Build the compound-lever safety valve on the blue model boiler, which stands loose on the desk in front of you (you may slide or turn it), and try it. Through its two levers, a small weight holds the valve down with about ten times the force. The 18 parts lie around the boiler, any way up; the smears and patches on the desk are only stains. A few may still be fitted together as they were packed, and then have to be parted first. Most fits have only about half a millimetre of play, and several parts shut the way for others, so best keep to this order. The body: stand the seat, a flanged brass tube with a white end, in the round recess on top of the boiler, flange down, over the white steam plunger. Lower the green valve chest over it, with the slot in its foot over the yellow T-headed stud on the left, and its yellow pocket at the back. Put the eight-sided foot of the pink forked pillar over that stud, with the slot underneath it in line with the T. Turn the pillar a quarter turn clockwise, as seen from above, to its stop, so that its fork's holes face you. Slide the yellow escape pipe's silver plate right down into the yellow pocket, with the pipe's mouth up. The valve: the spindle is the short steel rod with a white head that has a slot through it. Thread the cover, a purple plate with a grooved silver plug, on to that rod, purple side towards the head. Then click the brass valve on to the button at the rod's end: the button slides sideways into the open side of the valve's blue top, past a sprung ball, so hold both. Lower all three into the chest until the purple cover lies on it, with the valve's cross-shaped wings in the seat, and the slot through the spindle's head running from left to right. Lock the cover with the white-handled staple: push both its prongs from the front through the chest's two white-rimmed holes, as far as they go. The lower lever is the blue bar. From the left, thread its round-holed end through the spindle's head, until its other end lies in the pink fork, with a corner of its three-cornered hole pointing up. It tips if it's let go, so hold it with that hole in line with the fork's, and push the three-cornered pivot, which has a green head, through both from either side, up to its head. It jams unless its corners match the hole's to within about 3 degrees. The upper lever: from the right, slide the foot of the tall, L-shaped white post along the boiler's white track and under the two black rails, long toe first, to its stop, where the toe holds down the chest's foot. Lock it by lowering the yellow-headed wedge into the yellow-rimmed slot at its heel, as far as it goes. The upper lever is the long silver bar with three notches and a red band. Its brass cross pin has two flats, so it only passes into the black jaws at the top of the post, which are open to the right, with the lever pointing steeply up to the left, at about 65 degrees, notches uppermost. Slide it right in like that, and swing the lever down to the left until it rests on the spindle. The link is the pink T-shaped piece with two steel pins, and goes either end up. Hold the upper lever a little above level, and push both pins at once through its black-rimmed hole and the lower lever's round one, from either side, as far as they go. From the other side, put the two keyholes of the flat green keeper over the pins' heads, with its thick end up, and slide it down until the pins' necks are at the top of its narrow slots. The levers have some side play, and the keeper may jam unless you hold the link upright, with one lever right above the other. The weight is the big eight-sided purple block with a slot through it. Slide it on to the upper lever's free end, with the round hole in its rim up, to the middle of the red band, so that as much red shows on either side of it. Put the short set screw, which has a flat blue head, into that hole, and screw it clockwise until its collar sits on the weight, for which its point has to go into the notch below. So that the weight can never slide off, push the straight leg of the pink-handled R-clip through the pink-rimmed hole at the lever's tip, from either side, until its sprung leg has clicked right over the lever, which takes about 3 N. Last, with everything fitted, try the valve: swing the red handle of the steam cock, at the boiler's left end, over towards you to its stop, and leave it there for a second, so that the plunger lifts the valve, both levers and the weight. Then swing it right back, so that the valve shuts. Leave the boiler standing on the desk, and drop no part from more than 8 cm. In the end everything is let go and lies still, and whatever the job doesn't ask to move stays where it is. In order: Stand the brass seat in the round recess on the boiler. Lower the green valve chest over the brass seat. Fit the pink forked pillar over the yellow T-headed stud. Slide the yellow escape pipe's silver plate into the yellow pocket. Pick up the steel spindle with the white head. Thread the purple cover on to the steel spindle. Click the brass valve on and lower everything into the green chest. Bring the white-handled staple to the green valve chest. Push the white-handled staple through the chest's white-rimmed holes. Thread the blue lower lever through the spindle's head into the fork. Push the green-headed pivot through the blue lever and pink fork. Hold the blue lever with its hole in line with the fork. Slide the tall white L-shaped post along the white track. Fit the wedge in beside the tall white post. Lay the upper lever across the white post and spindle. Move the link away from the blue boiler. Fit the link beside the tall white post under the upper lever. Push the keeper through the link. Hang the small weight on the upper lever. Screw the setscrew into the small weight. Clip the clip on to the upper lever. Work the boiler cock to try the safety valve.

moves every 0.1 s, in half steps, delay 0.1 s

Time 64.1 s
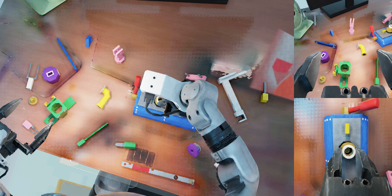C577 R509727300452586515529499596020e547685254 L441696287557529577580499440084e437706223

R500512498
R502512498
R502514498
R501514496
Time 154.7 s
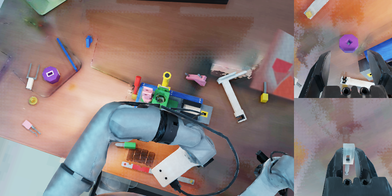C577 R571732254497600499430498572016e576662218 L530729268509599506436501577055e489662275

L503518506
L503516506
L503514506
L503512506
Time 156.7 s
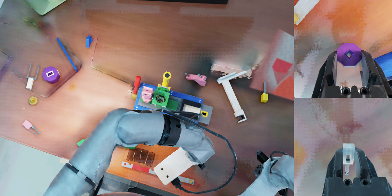C577 R571732254497600499430498572016e576662218 L531738269509599506436501577034e491669273

L500500500502500500468
hold
hold
hold
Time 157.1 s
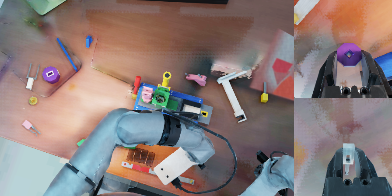C577 R571732254497600499430498572016e576662218 L531738269509599507436501577034e491668273

hold
L499468504499500496490
L498436509497498493490
L498412519484490472490
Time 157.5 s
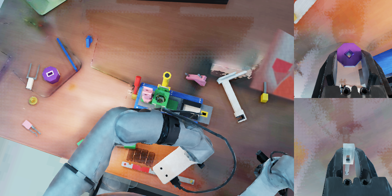C577 R571732254497600499430498572016e576662218 L530735271510599508435501576034e489667275

L497408525473484454490
R474484515511498512490 L495412538469480443490
R451470532521496526490 L502414530468486439490
R422452548535494542490 L503422534468484439490e401512513
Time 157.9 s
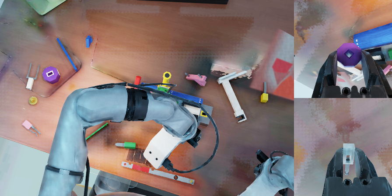C577 R569730255494600503430494571016e576661217 L528720279534594497429528565034e473660282

R407444557541492551490 L501426538468482439490e409524505
R400438560543490555490 L502428542471482436490
R396436563544490557490 L500424553473480436490
R398434561544490557490 L500428551471480436490
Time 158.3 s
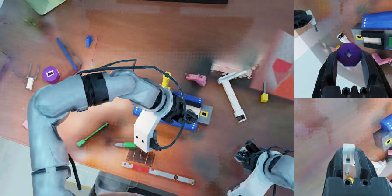C577 R554721265466591525433458562016e576660216 L526710287566574487438563546034e457663283

R398432561544490559490 L498430553471478436490
R400432560544490559490 L495434556471478436490
R404432560544490557490 L493436558471476436490
R406432559543492555490e492568524 L492442563471476436490
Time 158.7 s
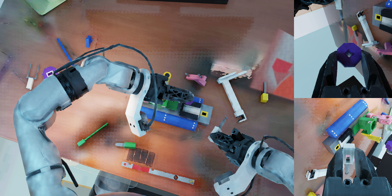C577 R536710276436564543451423542016e576664218 L525701296589544488460588524034e449668281

R410432562543494553490e485578529 L488446565471476436490
R415428564545494552490 L489454559477478443490e511544496
R419426565547494552490 L490460551480480449490e516540497
R429438555539496545490 L492464534490488467490
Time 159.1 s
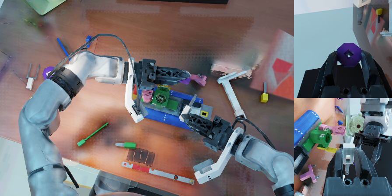C577 R519699286417526550480404517016e573677224 L523695306599510497490599504034e450675280

R439448544534496538490 L495472517497494482490
R468468527521500522490 L499482504498498492490
R488486512510500510490 L504482501501500494490
R500494502 L502484502
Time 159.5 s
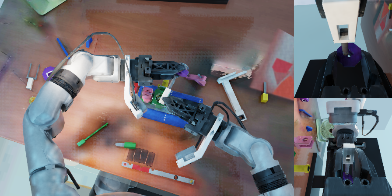C577 R509692293414500550500400500016e568686231 L522694309600502501498600500034e451677280

R498494500 L502486502
R496492499 L502484502
R494492499 L502486502
R493490497 L502486502
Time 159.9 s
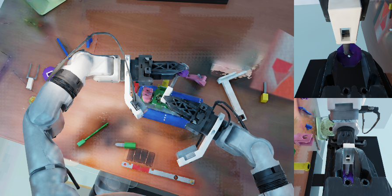C577 R510692294414500551500400500016e568686231 L522693309600502501498600500034e451677280

R493490497 L502484502
R493490497 L502486502
R493492497 L502486502
R493492497 L502486502
R495492497 L502486502
R493492497 L502484502
R494492499 L502486502
R496492499 L502486502
R495492497 L502488502
R493492497 L502488502
R493492497 L502488502
R495492497 L502486502
R493492497 L502488502
R493492497 L502490502
R495492497 L502490502
R495492497 L502490500
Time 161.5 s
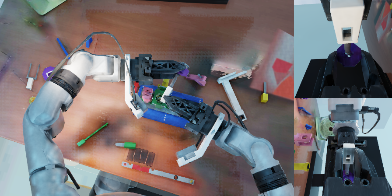C577 R510692294414500551500400500016e568686231 L522693309600501501499600500034e451677280

R493492497 L502490500
R495492497 L502490500
R495492497 L502492500
R493492497 L502492500
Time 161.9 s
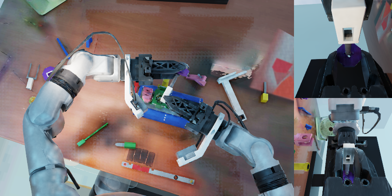C577 R510692294414500551500400500016e568686231 L522693309600501501499600500034e451677280

R495492497 L498490500
R495492497 L494490499500498498490
R493492497 L489490498500496500490
R493492497 L493490497
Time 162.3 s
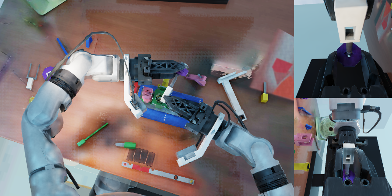C577 R510692294414500551500400500016e568686231 L522692309600501501499600501034e450677280

R495492497 L495492495
R493492497 L497494494
R493492497 L497496496
R496492499 L500496498
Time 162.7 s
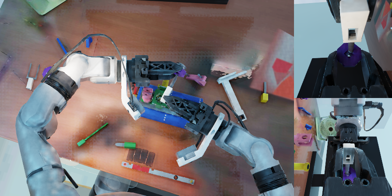C577 R510692294414500551500400500016e568686231 L520692309600502503498600501034e447677279

R495492497 L500496500
R495492497 L500496500
R495492497 L500496500
R495492497 L500496500
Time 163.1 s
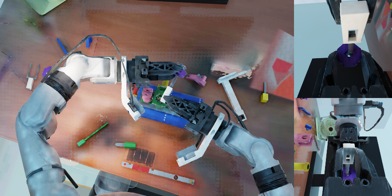C577 R510692294414500551500400500016e568686231 L520692308600501503499600501034e447677279

R495492497 L500496500
R496492499 L498496500
R496494499 L498496500
R496494499
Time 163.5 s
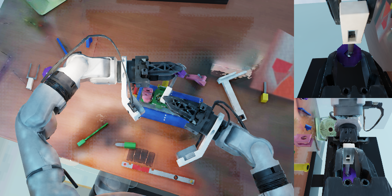C577 R509692293414500551500400499016e568686231 L520692308600501503499600501034e447677279

R496494499
R496494499
R496494499
R498494498
R498494498
R498494498
R498494498
R498494498
R498494500
R498494500
R498494500
R498496500
R498496500
R498496500
R498496500
R498496500 L500502498
R498496500 L499504496
L499504494
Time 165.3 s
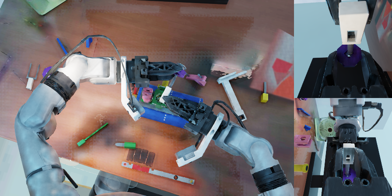C577 R509691293414499551501400499016e567686231 L520692308600501503499600500034e446677279

L497502493
L496500491
L496500489
L498500488
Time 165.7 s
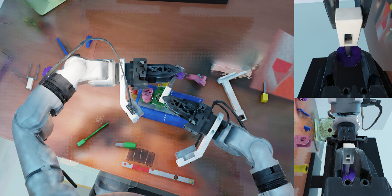C577 R509691293414499550501400499016e567686231 L519692307600501503499600500034e445677278

L498500490
L498502490
L498502488
L498502488
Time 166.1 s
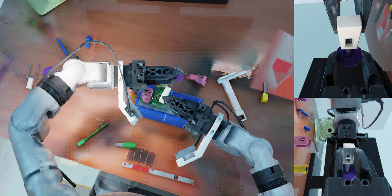C577 R509691293414499550501400499016e567686231 L519692306600500503500600501034e443677277

L498502490
L498502490
L496502489
L495502487
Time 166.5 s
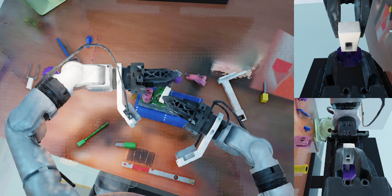C577 R509691293414499550501400499016e567686231 L518692304600500503500600501034e442677276

L498502490
L498502490
L498502490
L495502487
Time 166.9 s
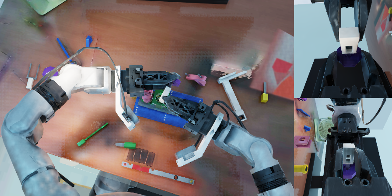C577 R509691293414499550501400499016e567686231 L517692303600500503500600501034e440677276

L498502490
L498502488
L498504490
L495504487
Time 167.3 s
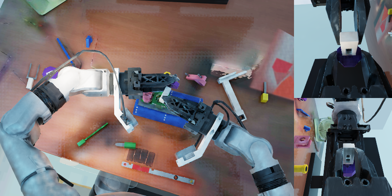C577 R509691293414499550501400499016e567686231 L517691302600500503500600501034e439677275

L498504490
L498504492
L501502496
L501504496
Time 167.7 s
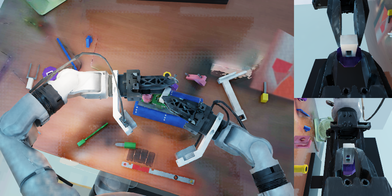C577 R509691293414499550501400499016e567686231 L516691301600500504500600501034e438677274

L501504496
L501504496
L501504496
L501504496
L501504496
L501504496
L501504496
L501504496
L499504496
L501502496
L501502496
L501504496
L501504496
L499502496
L501502496
L501504496
L502504498
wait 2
L500504498
L500504498
hold
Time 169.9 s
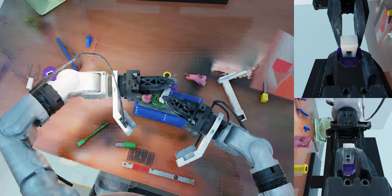C577 R509691293414499550501400499016e567686231 L516691300600500504500600501034e438677274

L500502500
hold
L500502500500500500521
L500500500500500500521
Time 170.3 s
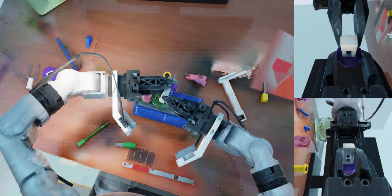C577 R509691293414499550501400499016e567686231 L516692300600500503500600500035e438677274

L500500502500498500517
hold
hold
hold
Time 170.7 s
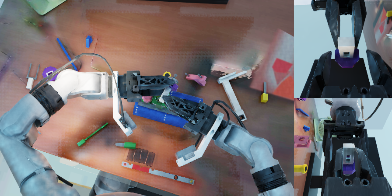C577 R509691293414498550501400499016e567686231 L516692300600500503500600500053e438677274

hold
hold
hold
hold
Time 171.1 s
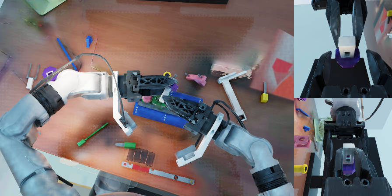C577 R509691293414498550501400499016e567686231 L516692300600500504500600500053e437677274

hold
L477500498
L453500499
L434506497492490489480
L429516493484478481480
L431524493475464468489
